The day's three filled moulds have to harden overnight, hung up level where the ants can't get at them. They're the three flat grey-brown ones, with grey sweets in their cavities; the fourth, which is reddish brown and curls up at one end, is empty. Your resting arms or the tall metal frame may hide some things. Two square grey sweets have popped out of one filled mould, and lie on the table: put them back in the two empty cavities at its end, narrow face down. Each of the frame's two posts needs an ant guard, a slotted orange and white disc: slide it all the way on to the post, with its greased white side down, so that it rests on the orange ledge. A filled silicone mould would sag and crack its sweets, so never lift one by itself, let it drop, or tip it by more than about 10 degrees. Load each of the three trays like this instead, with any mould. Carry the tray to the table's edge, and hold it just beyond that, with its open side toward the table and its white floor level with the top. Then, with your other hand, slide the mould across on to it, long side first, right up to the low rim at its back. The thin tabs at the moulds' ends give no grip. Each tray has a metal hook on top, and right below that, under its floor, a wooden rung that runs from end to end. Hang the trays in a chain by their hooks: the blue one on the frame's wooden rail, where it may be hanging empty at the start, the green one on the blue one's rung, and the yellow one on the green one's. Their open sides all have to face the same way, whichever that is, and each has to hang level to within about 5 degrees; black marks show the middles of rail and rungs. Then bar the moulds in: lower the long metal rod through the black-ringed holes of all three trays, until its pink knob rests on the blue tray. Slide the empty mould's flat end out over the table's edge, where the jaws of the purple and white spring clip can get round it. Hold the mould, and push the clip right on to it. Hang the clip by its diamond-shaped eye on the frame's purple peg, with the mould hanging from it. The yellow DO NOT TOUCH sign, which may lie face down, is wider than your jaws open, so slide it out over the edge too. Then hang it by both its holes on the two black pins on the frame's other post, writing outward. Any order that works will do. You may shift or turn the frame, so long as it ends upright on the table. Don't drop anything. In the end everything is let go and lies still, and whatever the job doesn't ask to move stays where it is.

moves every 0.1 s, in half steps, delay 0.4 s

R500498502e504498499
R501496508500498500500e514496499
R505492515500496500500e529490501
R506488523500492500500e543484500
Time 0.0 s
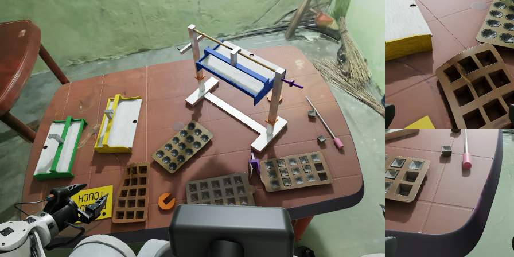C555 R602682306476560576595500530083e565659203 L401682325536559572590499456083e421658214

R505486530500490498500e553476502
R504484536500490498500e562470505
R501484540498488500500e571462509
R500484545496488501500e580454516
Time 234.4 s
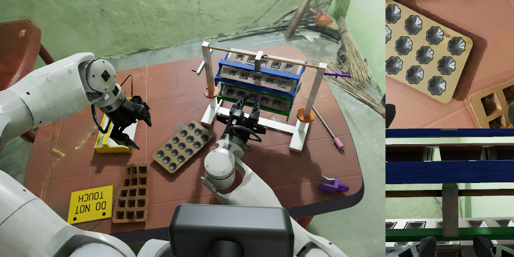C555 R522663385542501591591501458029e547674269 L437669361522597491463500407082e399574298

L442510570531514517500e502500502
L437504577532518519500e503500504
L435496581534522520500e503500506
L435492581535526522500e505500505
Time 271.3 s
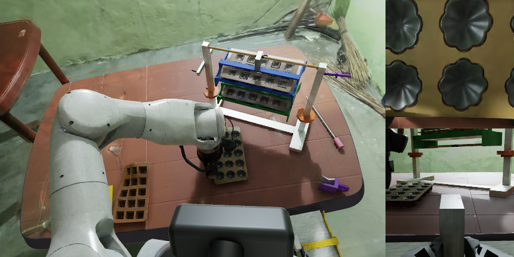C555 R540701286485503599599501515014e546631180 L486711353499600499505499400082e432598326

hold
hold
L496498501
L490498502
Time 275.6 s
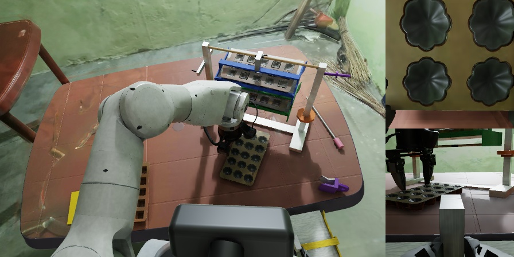C555 R540701286485503599599501515014e546631180 L505709372502600504453505412082e459595326

L534506484498522500500
L526504487498518500500
L525504483498518498500
L527506481498520498500
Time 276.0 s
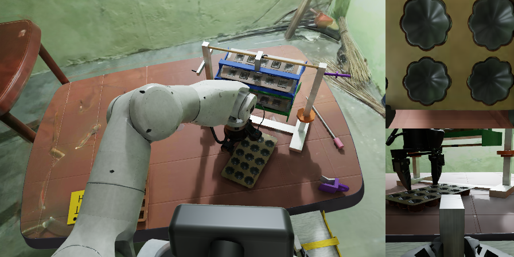C555 R540701286485503599599501515014e546631180 L510709371502600504441504419082e463596325

L521506484498514500500
L523506484496516501500
L529506479496520499500
L525506479498516498500
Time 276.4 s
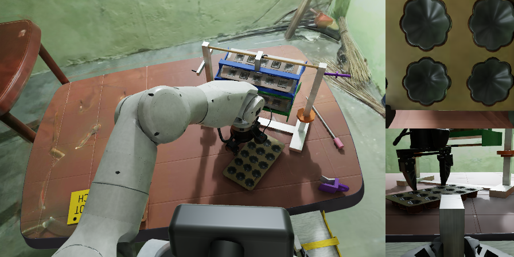C555 R540701286485503599599501515014e546631180 L515709370502600504431504428082e466597324

L523506480498516498500
L526506477498520498500e502512502
L523504480498516498500e498512502
L520506478496514499500
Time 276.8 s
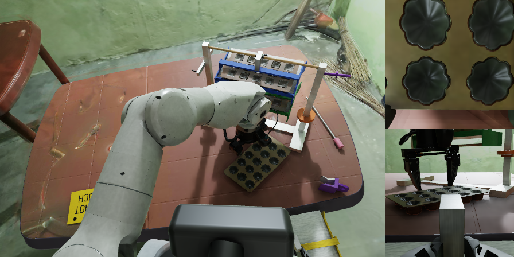C555 R540701286485503599599501515014e546631180 L519709368502600503423504436082e469597324

L522504478498520500500
L520506478498516500500
L519504480498516500500
L522504476498520498500
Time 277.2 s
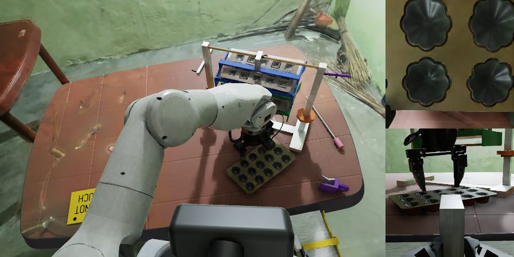C555 R540701286485503599599501515014e546631180 L523709366503600503417504445082e470598324

L518504476498516498500e496510503
L518504474498516498500e496512503
L519506472496518499500
L520506474496514501500
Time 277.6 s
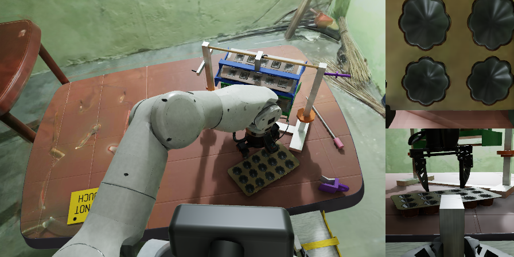C555 R540701286485503599599501515014e546631180 L527709364503600502410504456082e472599323

L518504476498514500500
L517506472498518498500
L517506470496518499500e496510503
L515506471496516501500e494512503
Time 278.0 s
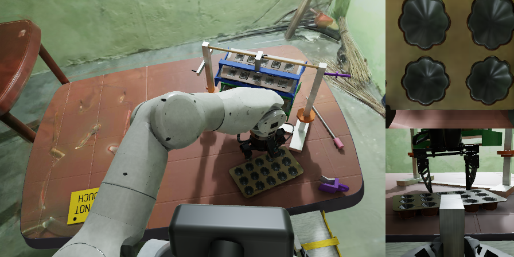C555 R540701286485503599599501515014e546631180 L530709360503600502406504467082e472599323

L513506471496514499500
L513506471496514499500
L513506471496512499500
L509504474498508500500
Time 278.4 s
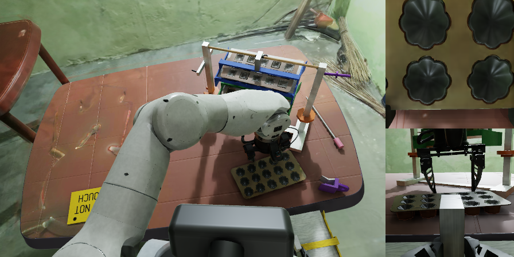C555 R540701286485503599599501515014e546631180 L533709358503600502403504478082e474600322

L507504472
L506504477e487510506
L504504479e485514507
L502506477
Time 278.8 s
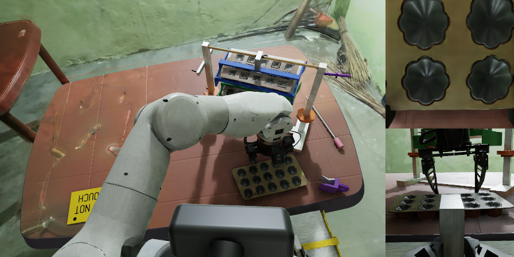C555 R540701286485503599599501515014e546631180 L534709355504600501401504485082e473600322

L502506477
L500506480
L502506479
L502506477
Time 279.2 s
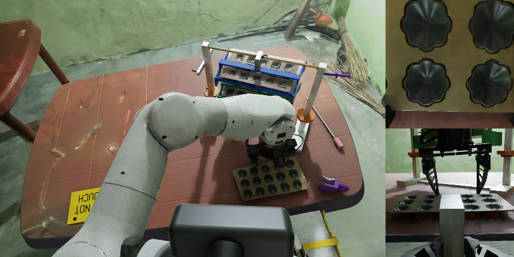C555 R540701286485503599599501515014e546631180 L535709353504600502401504486082e472601323

L502506477e489510504
L502506477e487512506
L500506480
L500504480
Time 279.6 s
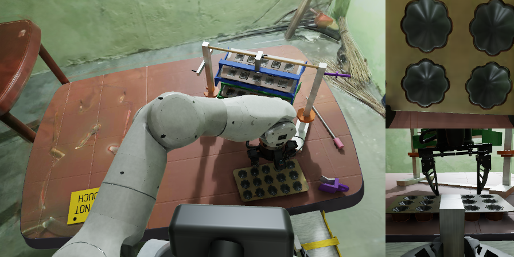C555 R540701286485503599599501515014e546631180 L535709352503600502401504486082e472601323

L502506477
L503504481
L503502485
L503502483
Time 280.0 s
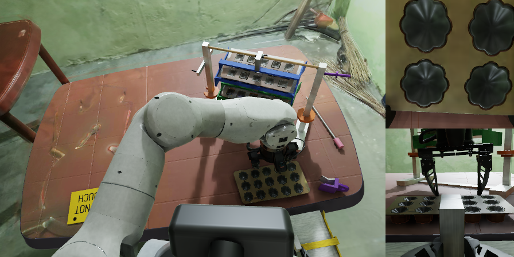C555 R540701286485503599599501515014e546631180 L536709350504600502401504487082e471602324

L502502487e492508503
L502504489e492510503
L499504492
L499504494
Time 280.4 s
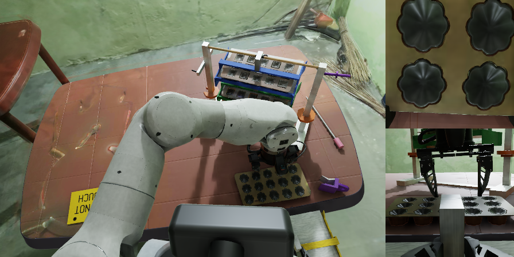C555 R540701286485503599599501515014e546631180 L536709348503600501401503487082e471602324

L499504494
L501504494
L501504494
L499502494
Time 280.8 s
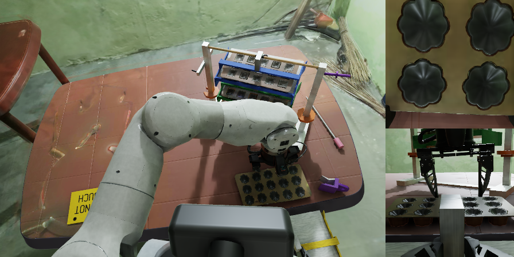C555 R540701286485503599599501515014e546631181 L536709347504600501401504487082e470602324

L499502494
L501502494
L501502494
L499502494
L499502494
R499502504 L499502494
R497502509 L501502494
R496504511500502498490 L501502494
R496502509 L499502494
R499500508 L499502494
R499500508 L501502494
R498500511 L501502494
R498500511 L499502494
R497500509 L499502494
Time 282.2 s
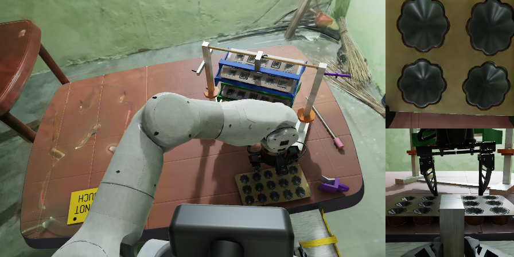C555 R539701287485504599599500515014e544632181 L536709347504600501401504487082e470602324

R497500509 L501502494
R497500509 L501502496
R497498509 L499502496
R497498509 L499502496
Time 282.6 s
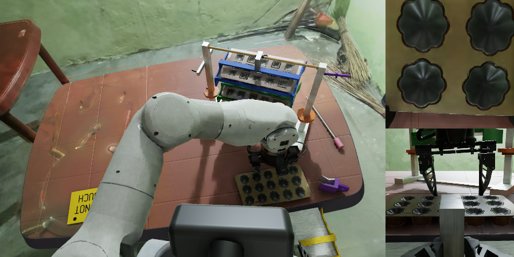C555 R539702289485504599599500515014e544633181 L536709347504600501401504487082e470602324

R497498509 L501502496
R497498509 L501502496
R499498506 L499502496
R499498504 L499502496
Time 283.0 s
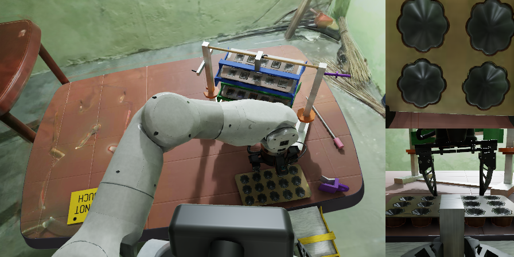C555 R539702290485504599599500515014e544634182 L536709347504600501401504487082e470602324

L501502496
L501502496
L499502496
L499502496
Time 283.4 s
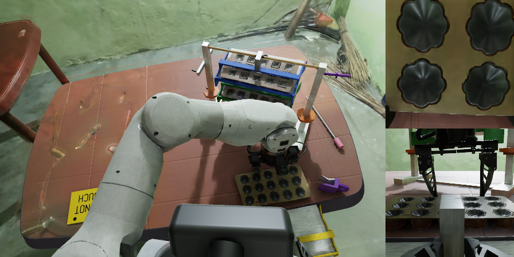C555 R539702291485504599599500515014e543634182 L536709347504600501401504487082e470602324

L501502496
L501502496
L499502496
L499502496
L501502496
L501502496
L499502496
L501502484496498499500
L503502471494498499500
L505502462494500499500
L504502469494500499500
L504500467494500499500
L502500469494500499500
L504500465494500499500
L503500471
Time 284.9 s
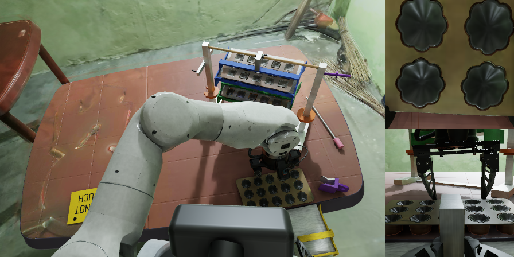C555 R539702291486504599599500514014e543634182 L537709343504600498401504486082e469602324

L502500469494500499500e492512503
L504500469492500499500e491514504
L504502467494500499500
L506502464494500499500
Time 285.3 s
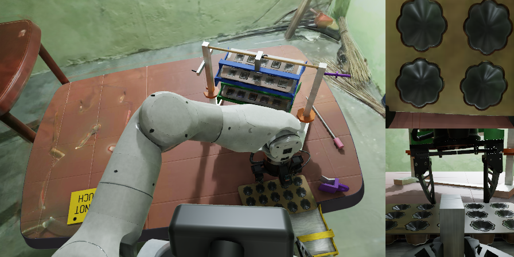C555 R539702291486504599599500514014e543634182 L537709337504600495401504485082e469602324

L504502477
L502502479496500499500
L503500473494500499500
L504500467494500499500
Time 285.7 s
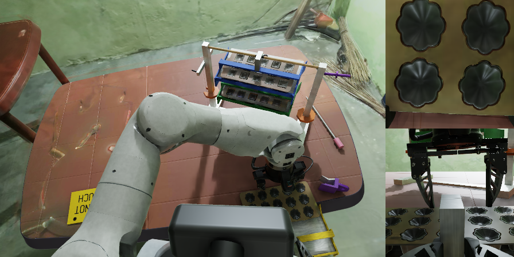C555 R539702291486504599599500514014e543634182 L538709332505600491401503486082e468604325

L504500467494500499500
L504502475
L504502475496500499500
L505502471494500499500
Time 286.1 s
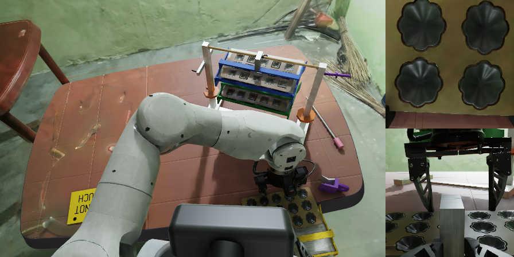C555 R539702291486504599599500514014e543634182 L539709327505599488401503485082e468604325

L506502464492500499500
L504500467494500499500
L504500469
L505500471496500499500
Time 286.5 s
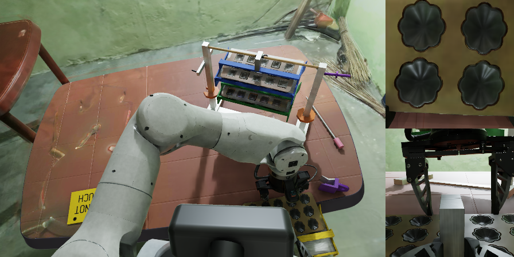C555 R539702291485504599599500515014e543634182 L539709322506599485401503485082e468604325

L506500468494500499500e494516501
L506500464493500497500e494518501
L504502469493500497500
L503500473
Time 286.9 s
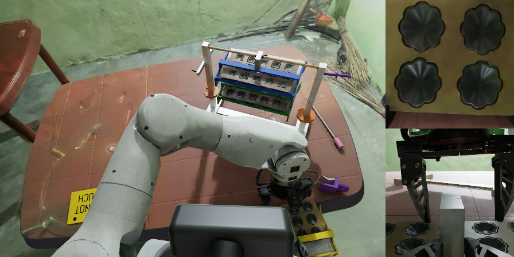C555 R539702291485504599599500515014e543634182 L540709316506598482401503485082e468605325

L503500481496500501500
L503500485
L504500487
L503500485496500499500
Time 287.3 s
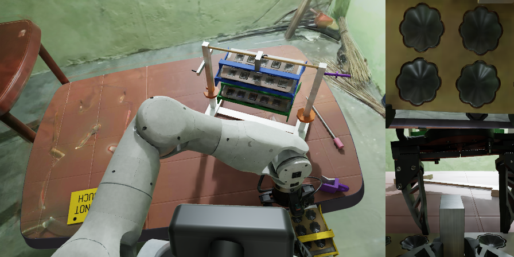C555 R539702291486504599599500514014e543634182 L541709311507597478401504485082e467607325

L503500485
L502500489
L501500496
L500500500
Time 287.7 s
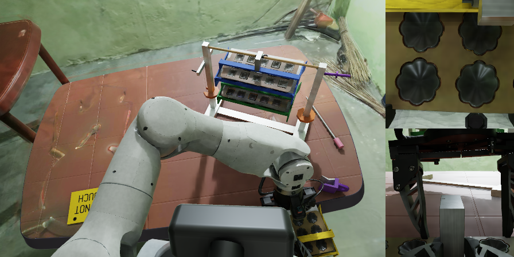C555 R539702291486504599599500514014e543634182 L541709308506597477401503485082e467607325

L500488502
L501476504500500500500
L501470504
L501472504
L499474508
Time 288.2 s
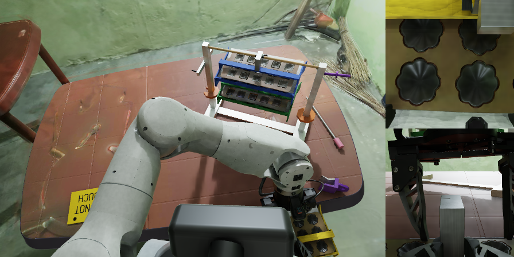C555 R539702291486504599599500514014e543634182 L541709308507597476401503485082e467607325

L499472508502498500500
L497470509
L499472506
L499484504
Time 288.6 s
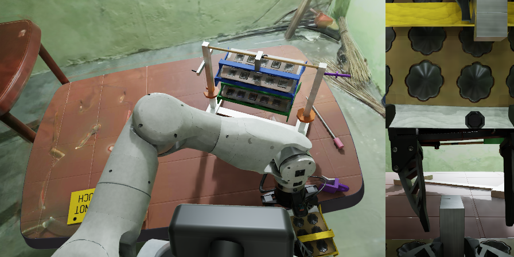C555 R539702291486504599599500514014e543634182 L541704308507597476401503486082e466604325

L498494502
hold
hold
hold
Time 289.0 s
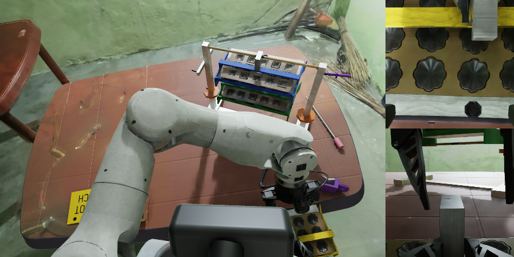C555 R539702291486504599599500514014e543634182 L541699309507597476401504485082e465601325

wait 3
R501496496 L499492508
R503492491 L499482516
R503490491 L500476520
R503488491 L500478520
R504486491 L498478521
R503490491 L499484514
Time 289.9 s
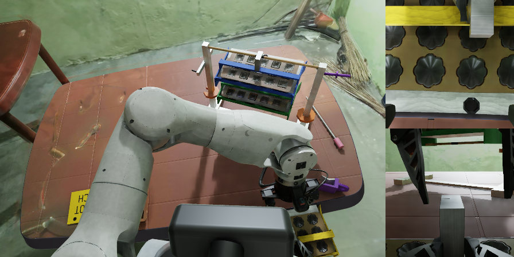C555 R539702291486504599599500514014e543634182 L541697310507597476401503485082e464600326

R503486495 L499484514
R502480498 L499480516
R502476498 L500476522
R502476498 L500476520
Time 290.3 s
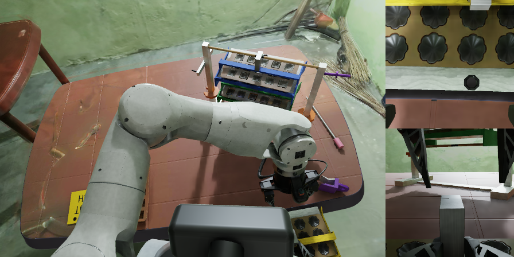C555 R539700289486504599599501514014e543631181 L540693314507597477401503485082e463598326

R504476497 L498478521
R504482499 L499484514
R502488500 L501494506
R502488500 L500498502
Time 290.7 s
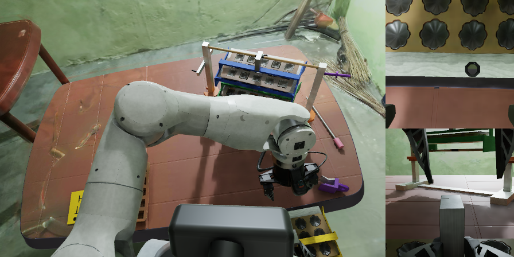C555 R539696289486504599599501514014e543629180 L540688317507597476401503485082e462596326

R502488498
R502488498
R504490499
R504492499
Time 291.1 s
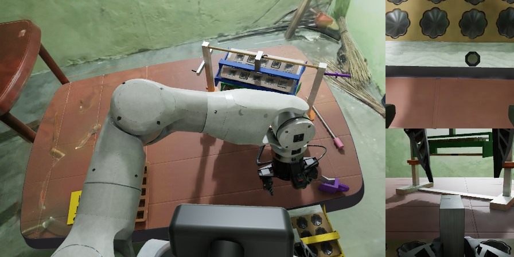C555 R539693288486504599599501514014e544626179 L540686319507597477401503485082e461595326

R502492500e492492499
R502490500e489492498
R504490499
R504492499
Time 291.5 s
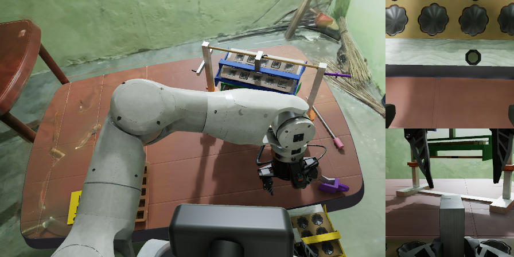C555 R539691288486504599599501514014e543624178 L539686319507597477401503485082e461595326

R502492500
R502490500
R502490500
R502492500
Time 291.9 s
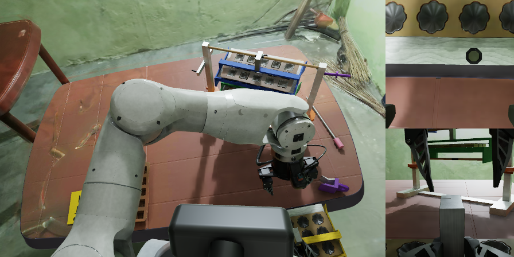C555 R539690288485504599599500515014e542623178 L540686319507597477401504485082e461595326

R502492500
R502496500
hold
hold
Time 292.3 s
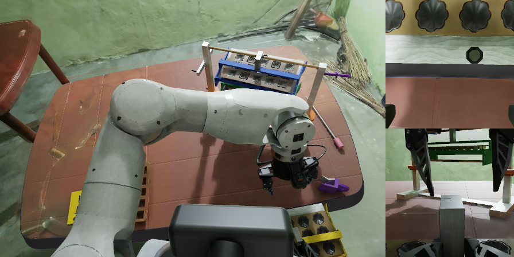C555 R539689288485504599599500515014e542622178 L540686319507597477401504485082e461595326

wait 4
L492502512502498502500e496496501
L464504545505490505500e480486502
L423508589510478508500e456474502
L381504627512468512500e433462500
L340496647515460514500e415454493
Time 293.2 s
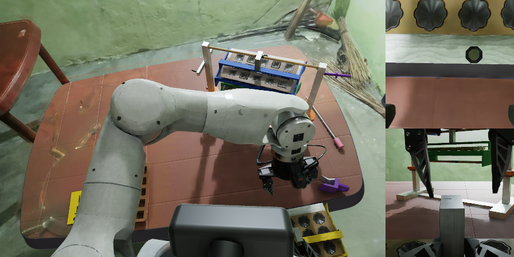C555 R539688288485504599599500515014e542621178 L539686320507597477401503485082e460594326

L305486657517450513500e399450484
L275476647514444512500e389448471
L254470624512440508500e383452458
L241466594511436504500e376458445
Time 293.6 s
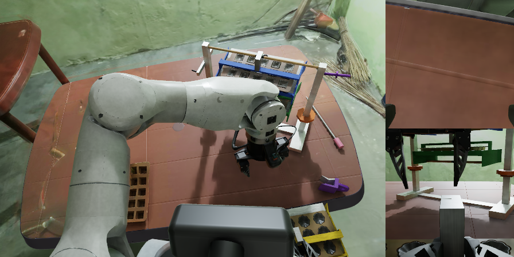C555 R539688288486504599599500514014e542621178 L520686340504599484405498468082e450589325

L242470557508434499500e378468433
L258482520505434493500e384482423
L282496489504438487500e392496420
L315510465501444484500e404506418
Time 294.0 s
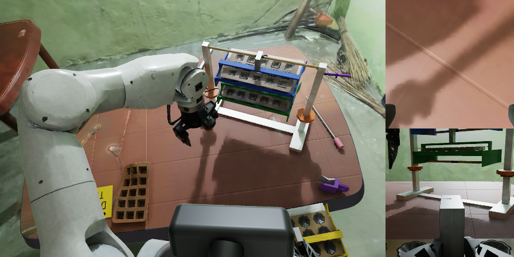C555 R539688288486504599599500514014e542621178 L472681368501600495427497432082e426579318

L352524448499450482500e419516425
L388532445499458482500e435522433
L422532449499468484500e449524444
L452528460498476488500e466520459
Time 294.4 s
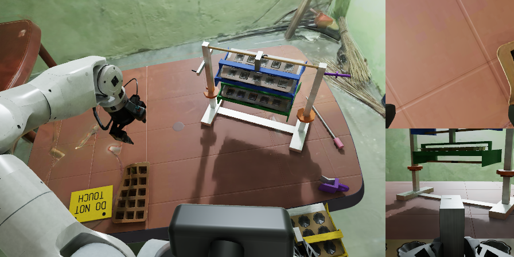C555 R539688288486504599599500514014e542621178 L424678371509600500466503406082e403576303

L477518476499486492500e482514477
L492508491499494496500e492504491
hold
hold
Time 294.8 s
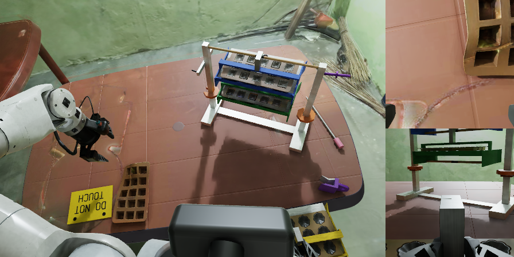C555 R539688288486504599599500514014e542621178 L403684360521598502494504400082e390580291

hold
hold
hold
hold
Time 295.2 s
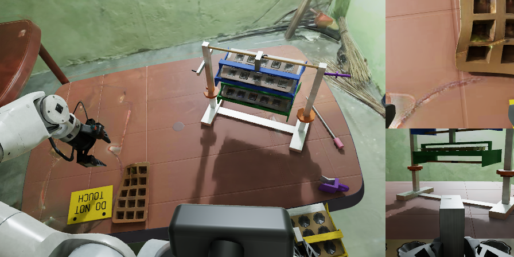C555 R539688288486504599599500514014e543622178 L401686358523597503498503400082e388581288

R498496513e508506501
R492490544503498506490e540528505
R478480581506492511490e580556516
R466470606508488511490e612574533
R457464609505486507490e627576552
R451464598502484500490e628568568
R453466578501484494490e615552573
R463472554500486490490e589534567
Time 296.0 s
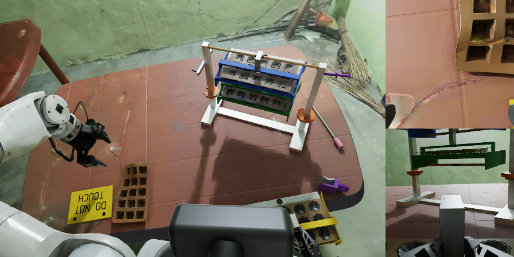C555 R538686299483502599599504516014e553628180 L401686358523597503498503400082e388581288

R477482531501492492490e557516545
R490492512e524508520
R496498503
R498500500
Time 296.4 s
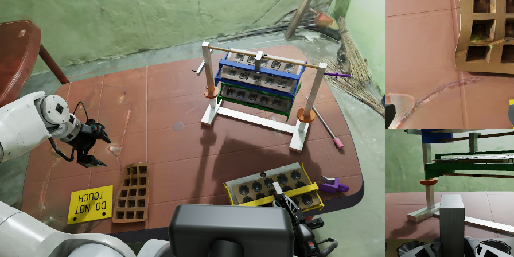C555 R530681317475503597597503525014e576640192 L401686358523597503498503400082e388581288

hold
hold
R499502506e501506506
R500508522500506502490e497524517
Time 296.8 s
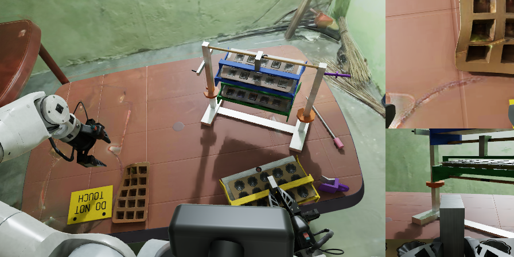C555 R528679319473503596596501527014e582642197 L401686358523597503498503400082e388581288

R502516542499514504490e492546532
R495522560497518505490e484564548
R485518572499518504490e481576564
R474512580499518504490e480578581
R464506582500516502490e480576593
R455496579502512498490e482566601
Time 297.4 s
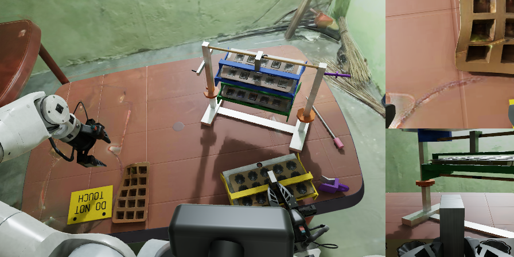C555 R529681323478503597597502522014e582646200 L401686358523597503498503400082e388581288

R452490574503508493490e484554601
R457482563505504493490e486540590
R466482547505504493490e491526571
R479488528503502495490e494514546
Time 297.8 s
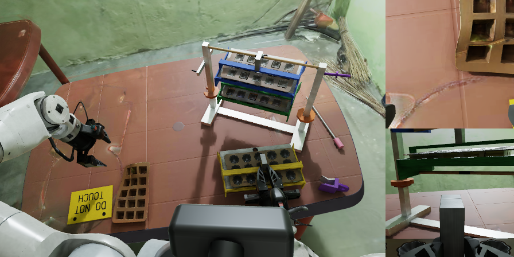C555 R524684340493505600600505507014e577662217 L401686358523597503498503400082e388581288

R488496512e498506521
hold
hold
hold
